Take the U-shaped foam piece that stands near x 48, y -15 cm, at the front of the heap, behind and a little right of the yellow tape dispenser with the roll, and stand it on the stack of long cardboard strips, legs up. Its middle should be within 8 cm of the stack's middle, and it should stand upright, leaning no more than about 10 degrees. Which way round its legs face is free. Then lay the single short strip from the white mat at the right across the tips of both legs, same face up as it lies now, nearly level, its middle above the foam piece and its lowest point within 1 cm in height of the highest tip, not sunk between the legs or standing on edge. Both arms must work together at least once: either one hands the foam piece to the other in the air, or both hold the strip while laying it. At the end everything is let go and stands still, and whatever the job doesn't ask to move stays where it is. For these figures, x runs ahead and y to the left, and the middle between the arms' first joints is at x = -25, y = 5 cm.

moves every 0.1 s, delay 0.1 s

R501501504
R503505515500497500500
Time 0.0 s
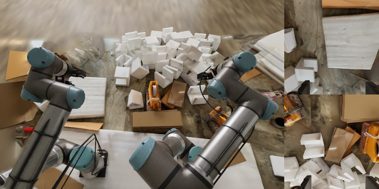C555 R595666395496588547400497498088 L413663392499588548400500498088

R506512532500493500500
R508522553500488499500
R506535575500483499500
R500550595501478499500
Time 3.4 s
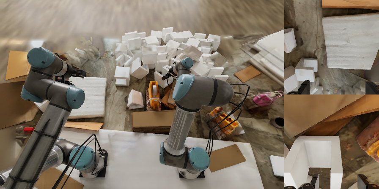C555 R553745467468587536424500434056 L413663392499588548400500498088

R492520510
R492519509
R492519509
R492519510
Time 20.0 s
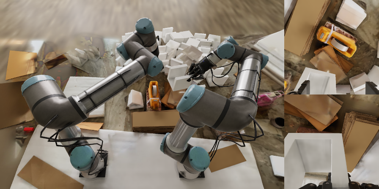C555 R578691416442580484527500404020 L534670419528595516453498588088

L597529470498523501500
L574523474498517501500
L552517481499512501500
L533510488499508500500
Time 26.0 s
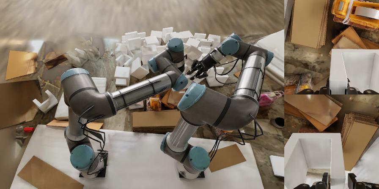C555 R581685417442580484527500404036 L566691412529595509473500596020

R507492502
R507493501
R506493501
R506494501
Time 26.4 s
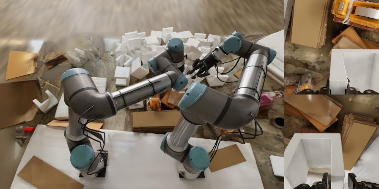C555 R583683417442580484527500404036 L566691412529595509473500596020

R506495501
R505495501
R505496501
R504496501
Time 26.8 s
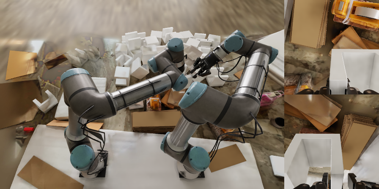C555 R584682418442580484527500404036 L566691412529595509473500596020

R504497501
R504497501
R503498501
R503498500
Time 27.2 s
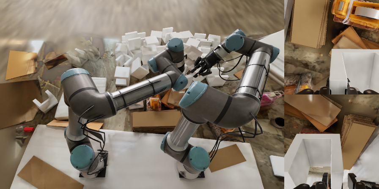C555 R585681418442580484527500404036 L566691412529595509473500596020

R503498500
R503498500
R504497500
R504497501
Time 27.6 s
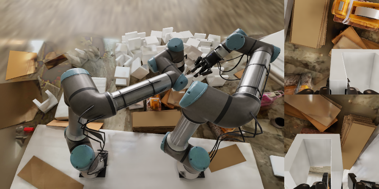C555 R585680418442580484527500404036 L566691412529595509473500596020

R504497501
R503498501
R503499501
R502499500
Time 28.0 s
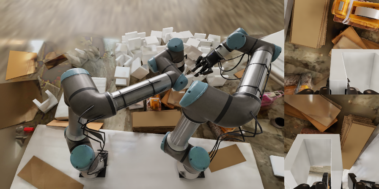C555 R586679418442580484527500404036 L566691412529595509473500596020

hold
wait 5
R505504497
R520514489
R543530476500500498500
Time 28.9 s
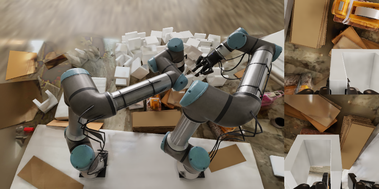C555 R587680418442580484527500404036 L566691412529595509473500596020

R568548456500500497500
R590565433499500496500
R575555441499500497500
R582566420499500497500
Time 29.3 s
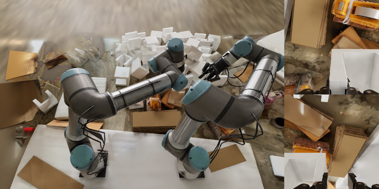C555 R604692407444581483527499404036 L566691412529595509473500596020

R583577397498500498500
R566563412
R564574388497500499500
R543554415
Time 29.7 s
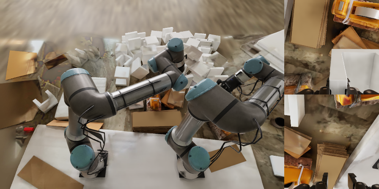C555 R623708387445582482527497404036 L566691412529595509473500596020

R539565391497499501500
R525549416
R518561391498499503500
R504569373498499505500
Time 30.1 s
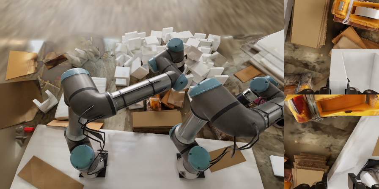C555 R633722364445581480527495404036 L566691412529595509473500596020

R499557394498499505500
R484561384499499507500
R467561385499499509500
R469547411500499507500
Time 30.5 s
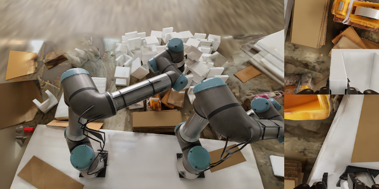C555 R633737335441578478528495404036 L566691412529595509473500596020

R456547413500499508500
R447543422501499509500
R442540429501500510500
R443535441502500509500
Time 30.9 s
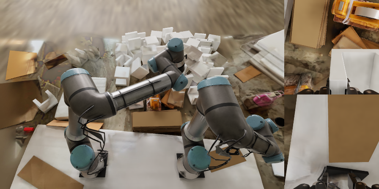C555 R623748314436573478529497404036 L566691412529595509473500596020

R453526457502500507500
R468517474501500505500
R480509486
R490505493
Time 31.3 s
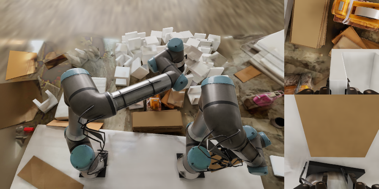C555 R613754304431570479529500404036 L566691412529595509473500596020

R495502497
R498501499
hold
hold
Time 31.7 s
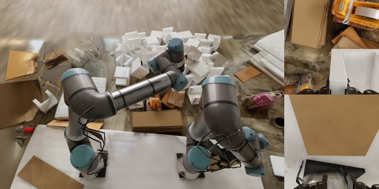C555 R612755303431569479529500404036 L566691412529595509473500596020

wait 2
R498502500
R497504499
R496506499
R496507499
R496507499
R496507499
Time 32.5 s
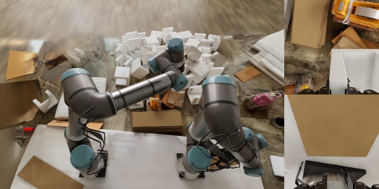C555 R611756303431569479529500404036 L566691412529595508473500596020

R497506499
R497505500
R497504500
R497504500
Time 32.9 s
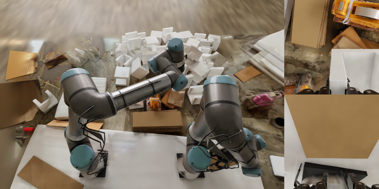C555 R610757303431569479529500404036 L566691412529595509473500596020

R498504500
R498504499
R498504499
R498504499
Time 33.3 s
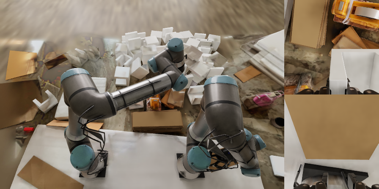C555 R609758303431569479529500404036 L566691412529595508473500596020

R498504499
R498504500
R498503500
R498503500
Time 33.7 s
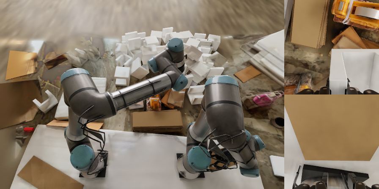C555 R609759303431569479529500404036 L566691412529595509473500596020

R497503500
R498503500
R498503500
R499502500
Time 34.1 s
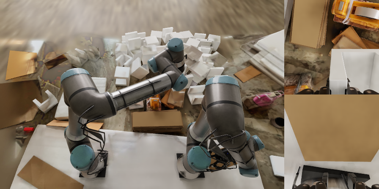C555 R608760303431569479529500404036 L566691412529595509473500596020

hold
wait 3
R501506500
R502512500500501500500
R502511500
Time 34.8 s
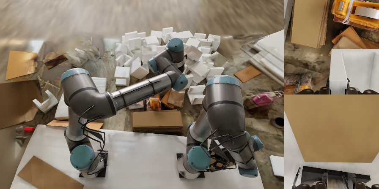C555 R608761303431569479529500404036 L566691412529595509473500596020

R501511500
R501510501
R501508501
R501506501
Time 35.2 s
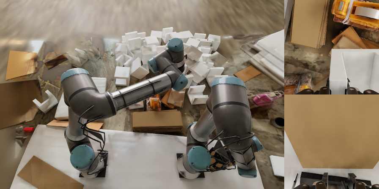C555 R609764302431569479529500404036 L566691412529595509473500596020

R507504502
R512503504
R518502505
R517501505
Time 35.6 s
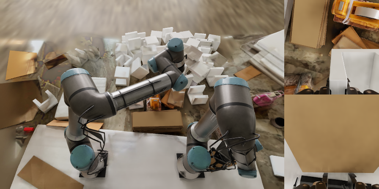C555 R610765303431569479529500404036 L566691412529595509473500596020

R518500506
R519500506
R521500507
R518500505
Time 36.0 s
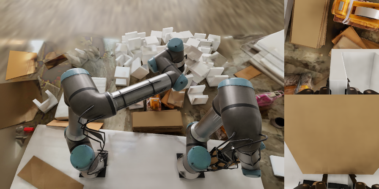C555 R615765304431569479529500404036 L566691412529595509473500596020

R519500506
R520500506
R522500506
R518500505
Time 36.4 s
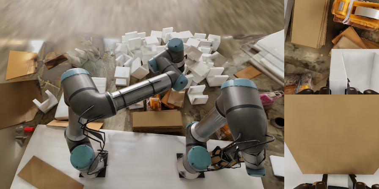C555 R619765306431569479529500404036 L566691412529595509473500596020

R519500506
R520500506
R522500507
R518500506
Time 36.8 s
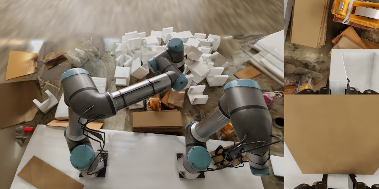C555 R623765307431569479529500404036 L566691412529595509473500596020

R519500506
R520500506
R522500507
R519500506
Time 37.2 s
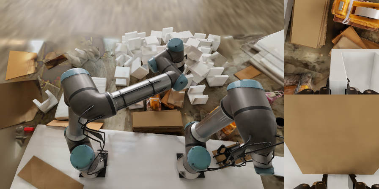C555 R628765308431569479529500404036 L566691412529595509473500596020

R519500506
R519500506
R520500506
R519500506
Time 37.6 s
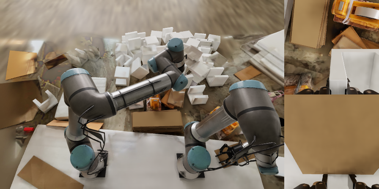C555 R632765309431569479529500404036 L566691412529595509473500596020

R513495504
R507490502
R504484502
R504480502500500501500
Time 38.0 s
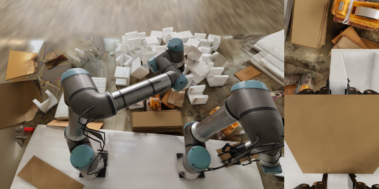C555 R635764310431569479529500404036 L566691412529595509473500596020

R505480502
R506479502500500502500
R506478502500500503500
R506480502
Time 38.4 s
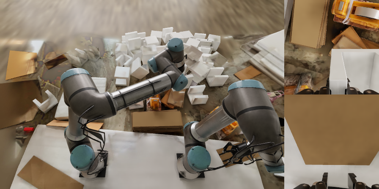C555 R636759311430568479529500404036 L566691412529595509473500596020

R505485502
R503490502
R502494502
R501497501
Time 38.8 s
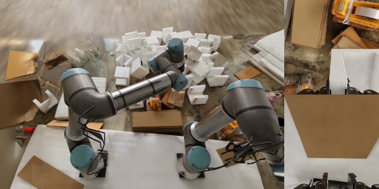C555 R637756311428567479529501404036 L566691412529595509473500596020

R501498501
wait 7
R502500500
R509499500503498502500
R520497501507495503500
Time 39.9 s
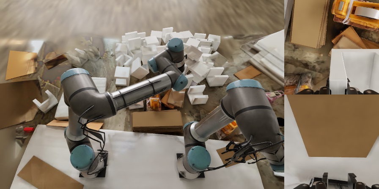C555 R638755311429567479529501404036 L566691412529595509473500596020

R532495501512491506500
R545494502517487508500
R557493502522484510500
R568493503526481512500
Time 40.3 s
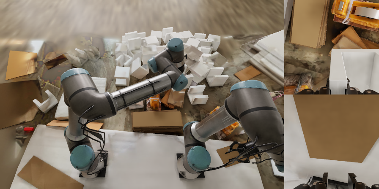C555 R646754312427565480536512407036 L566691412529595509473500596020

R576494504530479513500
R582495504534478514500
R585498505537477515500
R587501506539476515500
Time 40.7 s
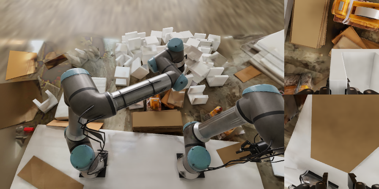C555 R664752313423561483548539421036 L566691412529595509473500596020

R586504506540476515500
R583508507541477514500
R579510507541478514500
R573513507540479513500
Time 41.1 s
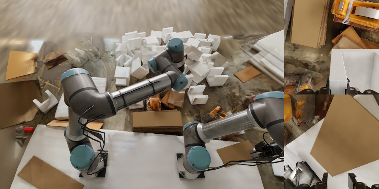C555 R685753315418556487554567450036 L566691412529595509473500596020

R566515507538481512500
R558516507536482511500
R549516507532485510500
R540515506528487508500
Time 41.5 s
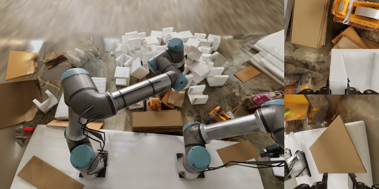C555 R701756317414551490552584482036 L566691412529595509473500596020

R531513505523490507500
R522510504517493505500
R513507502511495503500
R507505501506497502500
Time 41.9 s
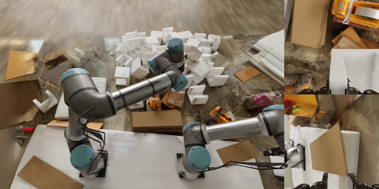C555 R708759318412547492548588501036 L566691412529595509473500596020

R503503501503499501500
R501502500
hold
hold
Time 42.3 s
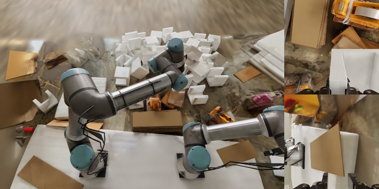C555 R709759319412547492547588504036 L566691412529595509473500596020

hold
L500500499
L500501496500498501490
L499503493499495501490
L498505488499491502490
L497507482498487503490
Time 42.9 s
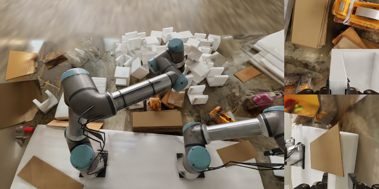C555 R709759318412547493547588504036 L566692411528596509470500595020

L495509478497483503490
L494510473497480504490
L492512470497477504490
L491513466497474504490
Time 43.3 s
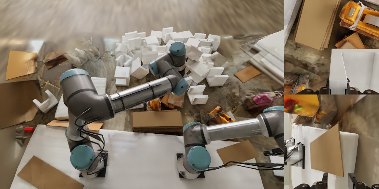C555 R709759318412547493547588504036 L565694406524597510457501590020

L489514464497471504490
L487515462498469504490
L486516461498467504490
L484516461499466504490
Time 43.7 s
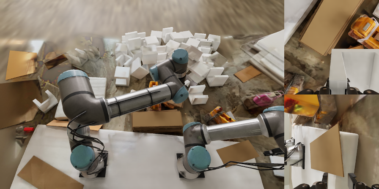C555 R709759318412547493547588504036 L563697397518598513436501577020

L483517461500465503490
L481516462501464503490
L480516463503464502490
L480516464504465501490
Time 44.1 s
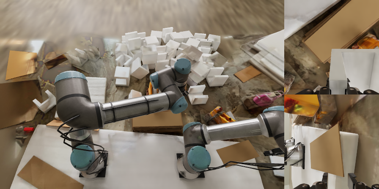C555 R709759318412547493547588504036 L559701388510598517417499555020

L479515466504466500490
L480514468505467499490
L480513471505469499490
L481512474505471498490
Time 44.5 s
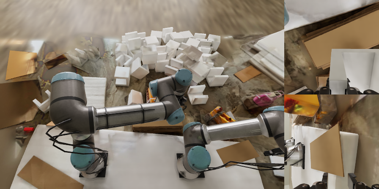C555 R709759318412547493547588504036 L554705380504597523404498529020

L482511477506473498490
L483510479505476498490
L485509482505479498490
L487507485505482498490
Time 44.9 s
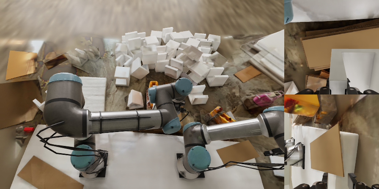C555 R709759318412547493547588504036 L550707374500596527400498508020

L489506489504486498490
L492504492503490498490
L495502495502494499490
L497501497501496499490
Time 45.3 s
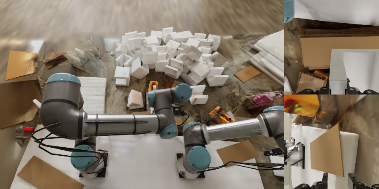C555 R709759318412547493547588504036 L548709371498595530400500496020

L498501498
hold
hold
hold
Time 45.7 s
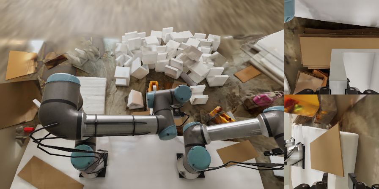C555 R709759318412547493547588504036 L548709371498595531400500494020

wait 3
R499502500500500503500 L501505500
R498505500500500506500 L501511500
R497507500499500509500 L501517500
R496509499499500512500 L500522500
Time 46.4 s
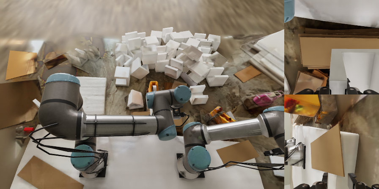C555 R709760318411545493544590504036 L548710371499595531400500494020

R496510499499500513500 L500525500
R497508499499500511500 L500521500
R496508499499500510500 L500521500
R495508499500500509500 L500521500
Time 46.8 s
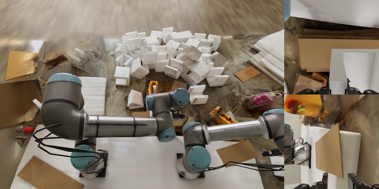C555 R708761318407536492535593503036 L548715371499595531400500494020

R494508499500500509500 L500523500
R493509499500500509500 L500525500
R492509499499500510500 L500526500
R494507499499500508500 L500521500
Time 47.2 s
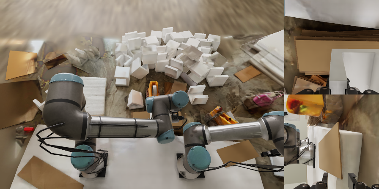C555 R706763318405529492529596503036 L548721371499595531400500494020

R492507499499500506500 L500521500
R490506499500500503500 L500521499
R488506499 L500523499
R486506499 L500525499
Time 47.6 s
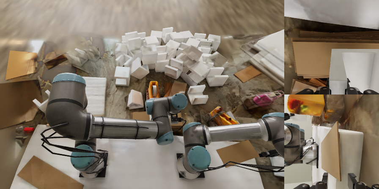C555 R704765318403524492524597502036 L548725371499595531400500494020

R485504498 L500526500
R488503498 L500521500
R489503498 L500519500
R490502499 L500518500
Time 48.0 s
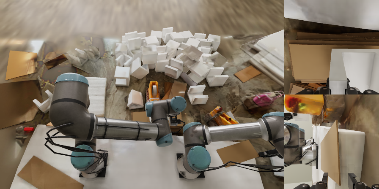C555 R701766318403524492524597502036 L548731371499595531400500494020

R492502499 L500516500
R494501499 L500514500
R495501499 L500511500
R497501499 L500509500
